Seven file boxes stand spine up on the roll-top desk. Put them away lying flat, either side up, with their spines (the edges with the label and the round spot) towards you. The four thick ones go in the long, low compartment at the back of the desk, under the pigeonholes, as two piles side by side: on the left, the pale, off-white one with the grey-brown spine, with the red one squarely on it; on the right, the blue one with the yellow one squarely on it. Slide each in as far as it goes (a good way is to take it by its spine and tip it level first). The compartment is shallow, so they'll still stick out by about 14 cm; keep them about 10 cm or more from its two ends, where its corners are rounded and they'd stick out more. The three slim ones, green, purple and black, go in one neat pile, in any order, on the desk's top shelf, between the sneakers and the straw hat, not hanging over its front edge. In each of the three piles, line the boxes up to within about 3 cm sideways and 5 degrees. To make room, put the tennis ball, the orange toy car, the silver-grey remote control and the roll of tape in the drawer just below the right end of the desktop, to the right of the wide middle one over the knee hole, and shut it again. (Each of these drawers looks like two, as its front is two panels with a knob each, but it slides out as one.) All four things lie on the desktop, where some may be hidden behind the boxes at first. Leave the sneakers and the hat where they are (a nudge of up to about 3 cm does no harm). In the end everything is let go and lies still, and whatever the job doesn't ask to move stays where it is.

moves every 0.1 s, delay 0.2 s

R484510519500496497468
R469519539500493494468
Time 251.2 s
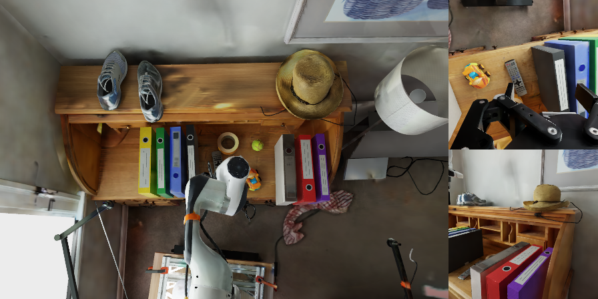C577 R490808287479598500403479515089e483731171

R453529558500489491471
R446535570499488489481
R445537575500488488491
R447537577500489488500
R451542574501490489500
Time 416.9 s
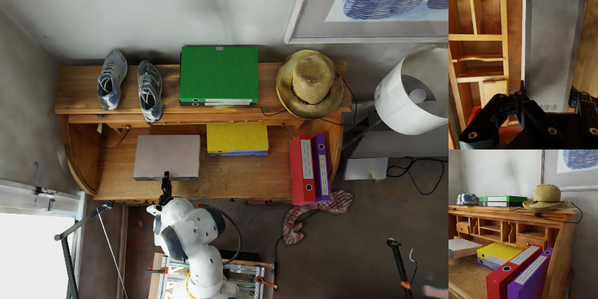C577 R427882309497520598501598480056e473757240

hold
hold
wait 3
R505508513
R509516525499499500490
R510522547
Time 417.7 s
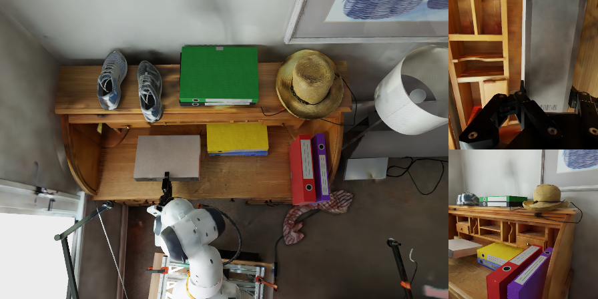C577 R427881309497520598501598480056e474757241

R507527564e498525521
R502531573497501501490e493530524
R497532575
R491531562
R489532549497500500490
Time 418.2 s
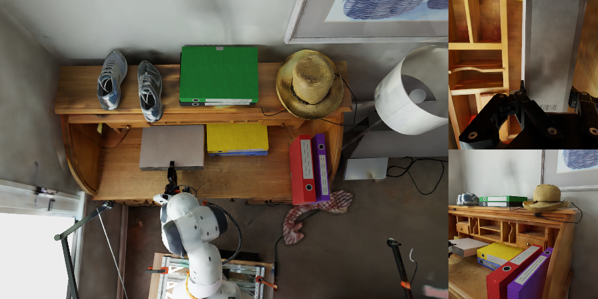C577 R433884329496518598501598482056e474761244

R491531531497500500490e482525515
R492529518496500499490e478519510
R492523509497499499533
R492518505497500500533
R495515504497501500533
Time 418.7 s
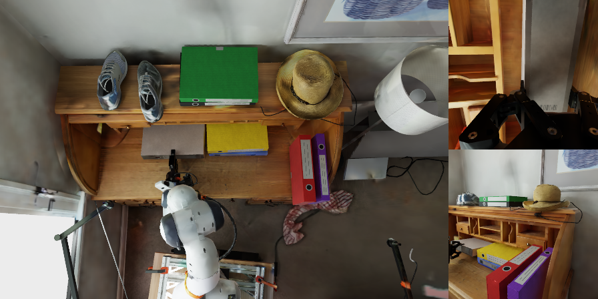C577 R431889340495517598501598483060e471766248

R498516504496502500524
R500517503496502500515
R500517502496502500506
R500514501497502500500
R500509500
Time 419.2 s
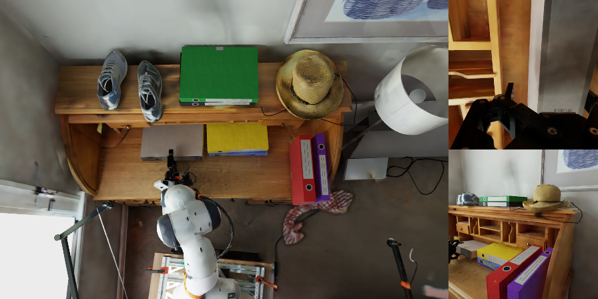C577 R430891341495519598501598481088e469767248

R500504500
hold
hold
hold
hold
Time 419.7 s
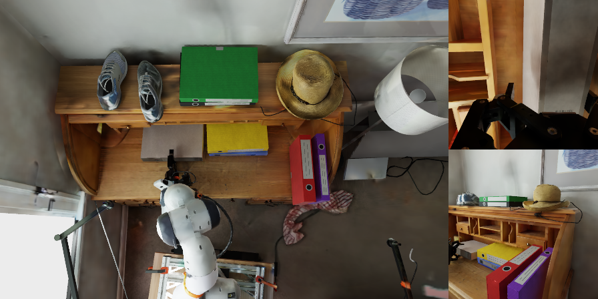C577 R430893341496520598500598480088e468768249

R501502501490500499500
R501504503481501498500
R501509497472501498500
R501510489469500498500
R502505475475499498500
R503500464482499499500
R503497459491499498500
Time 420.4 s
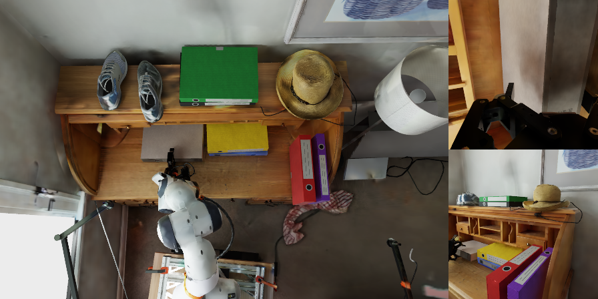C577 R429898340498549587500587451088e470764246

R504495456498499498500
R504491463504499498500
R506486472510499498500
R506480486514500499500
R504476496515499500500e492491490
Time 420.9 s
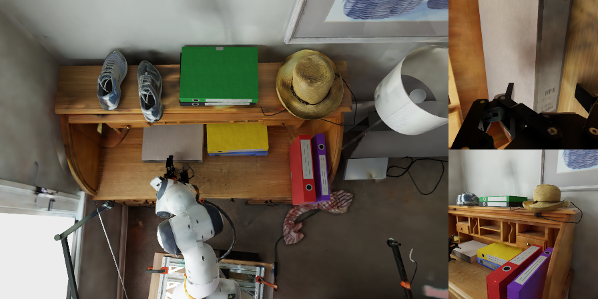C577 R429900329498554584501584446088e470760243

R501477511513498500500e494495494
R499478522511498501500
R500482534508498501500
R500487543506498501500
R499493535504497501500
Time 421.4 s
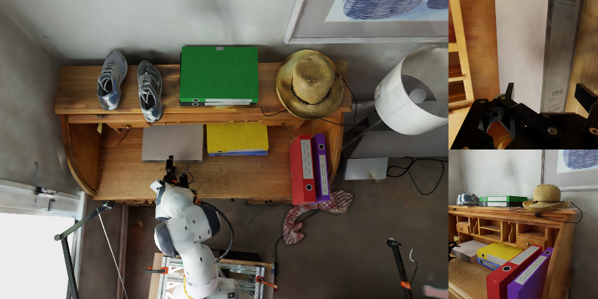C577 R429895333500544590501590456088e469760243

R498500524502497500500
R498504517501497500500
R498504516500497499500
R498504514500496499500
R499503513500496499500e497506504
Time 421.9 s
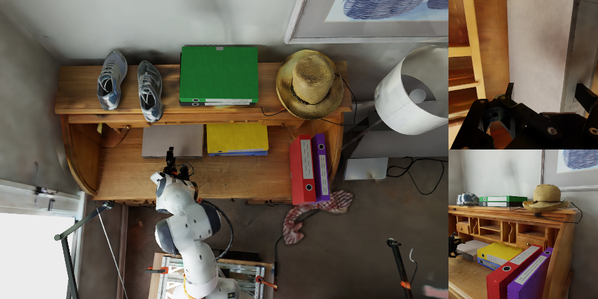C577 R429892342500541591499591459088e469762244

R499502510501496498500e497505503
R498502508501497498500
R497501506502497499500
R497501506502497499500
R497501506502497499500
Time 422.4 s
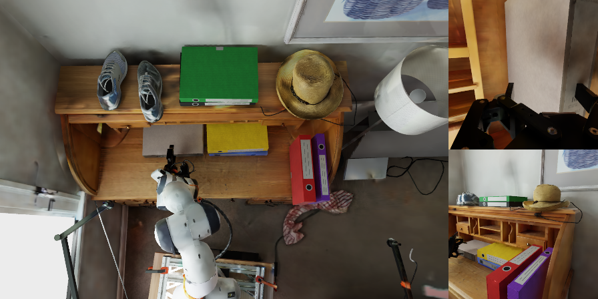C577 R430893344500542591500591458088e468763245

R498501505502497499500
R498500505
R498500506
R499500506
R499499505
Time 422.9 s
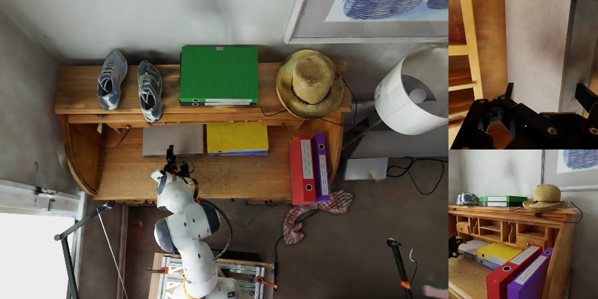C577 R429893344498542591502591458088e468763245

R499499505
R499499505
R499499505
R500492486
R501484467
R521471455496510500500
R542458445491520499500
R570448452487530499484
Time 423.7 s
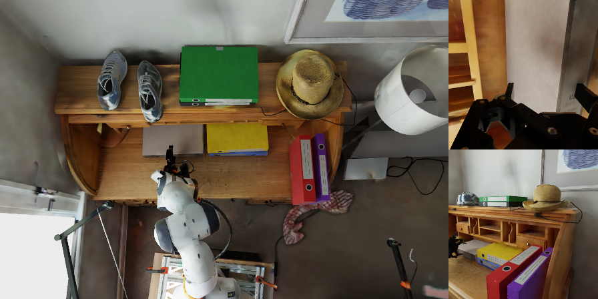C577 R429893341499543590502590457088e468760242

R587445461484534499484
R600448470483536501487
R607454474483536502500
R608461475483535504500
R605465474483533506500
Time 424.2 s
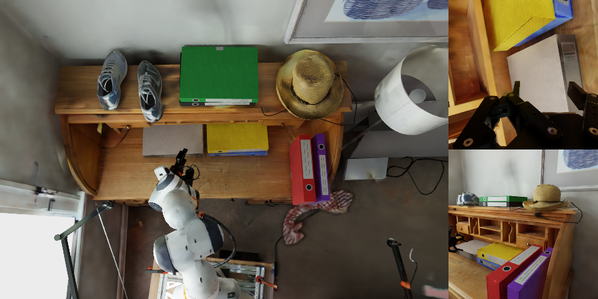C577 R456876335534557575479582447072e473747229

R601468473484531508500
R598469473484530509500
R596469473485528510500
R593469475486527512500
R592470475488525513500
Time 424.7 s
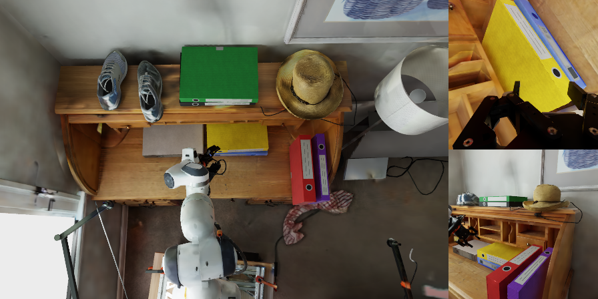C577 R495863332553573544448569449072e482740219

R590471475489524514500
R589472473490523516500
R588473471490522517500
R587473468490521517500
R585473467490520518500
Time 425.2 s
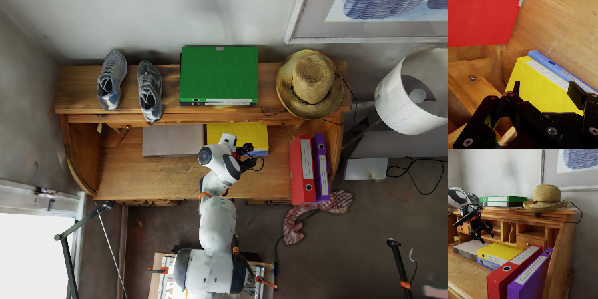C577 R532850328548585520422552464072e489738213

R582474467492518520500
R580476469493517522500
R579479471494515524500
R579481474495514526500
R578489478496512528500
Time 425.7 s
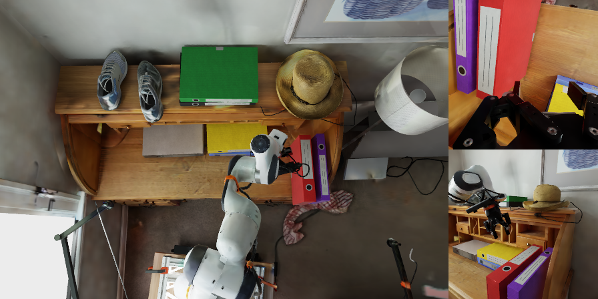C577 R567836319531595506406532484072e498739213

R577495483497511530500
R551524492498506524500
R527550500498502518500
R503550505498499512500
R488535506498498509500e509515516
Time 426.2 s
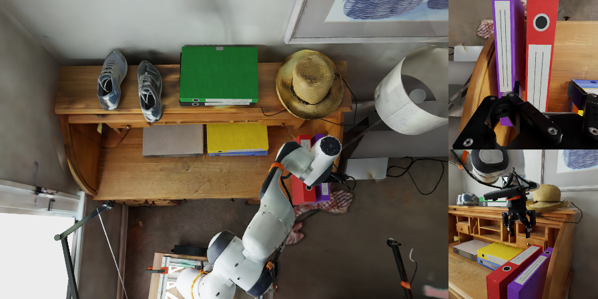C577 R597834311508600502400508499072e512747220

R485514505500498507500e501506508
R487501502501499505500
R489498498500499505500
R490500495500499505500
R491502493499499505500
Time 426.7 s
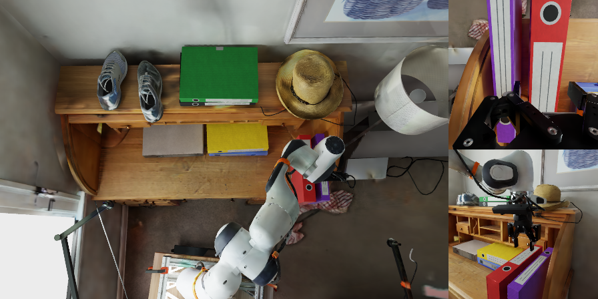C577 R596842314504600501400504498072e516752225

R492502493499500504500
R494501495
R496500497
R497500498
R499499498
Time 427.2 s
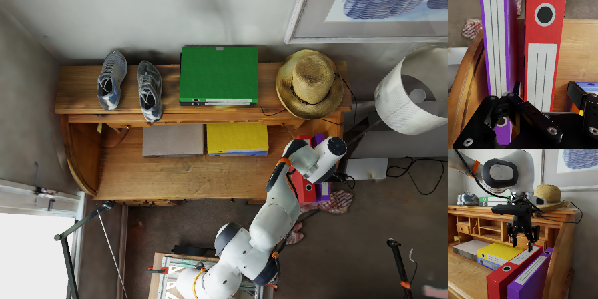C577 R594843313500600500400500497072e516752225

hold
hold
hold
hold
hold
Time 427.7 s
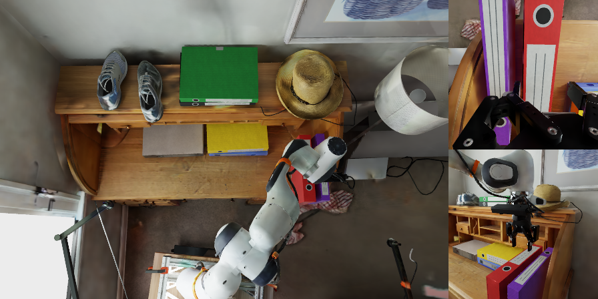C577 R594842312499600500400499497072e516752225

hold
R500514500
R500526500
R501533501
R503535505
R505536507
R505536508
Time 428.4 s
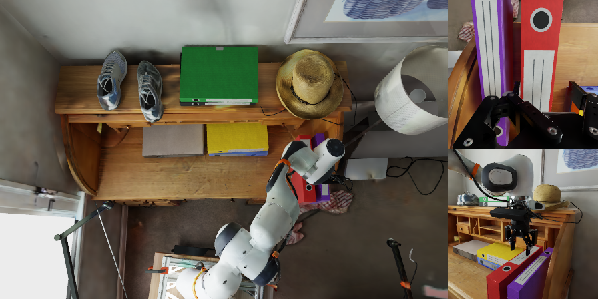C577 R593849310498600498400498498072e516753225

R505531509
R505527509
R505516509502499498500
R505508509502499498500
R504504509503499498460
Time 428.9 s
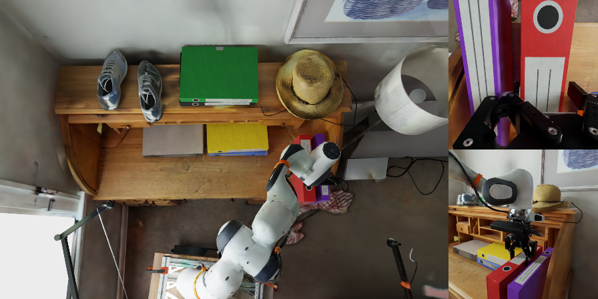C577 R593858310498600498400498498072e517755227

R504503509503499498460
R504503509502499498460
R503503508502499499460
R503503508502499499460
R503503508502499499460
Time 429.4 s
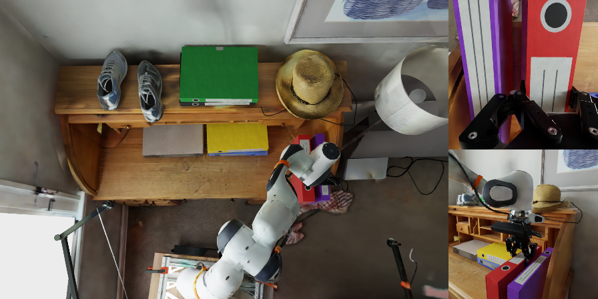C577 R594858310498600498400498498056e518755227

R503503508502500499460
R503503506
R503503505
R503503504
R502503503
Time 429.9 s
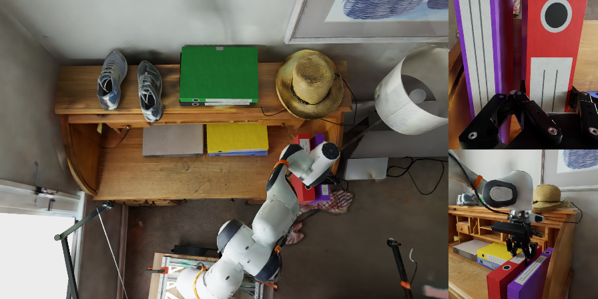C577 R594858312499600500400499497056e518755227

R492481501500501499490
R481459500500501498490
R456442493496503490490
R433427483493506482490
R410428473490507470490
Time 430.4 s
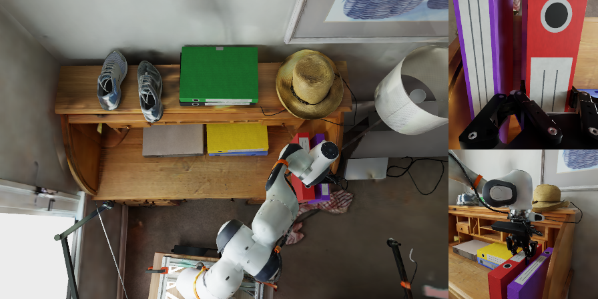C577 R592855314501600501400501497056e513752225

R398435465490506461490
R396449462495502456490
R399460462500498454490
R405470463506492455490
R411475465510488455490
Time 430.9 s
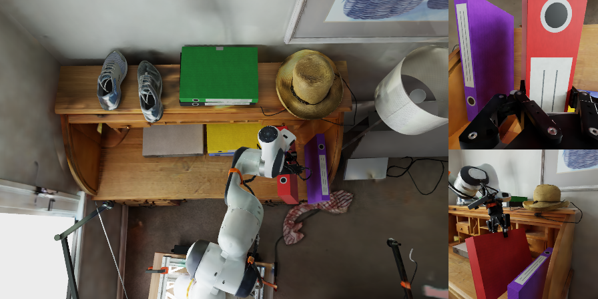C577 R556835313544590491410543496056e494738212

R413481465513483458490
R414483465515479460490
R414486464516475463490
R416486465517471465490
R417487467518468469490
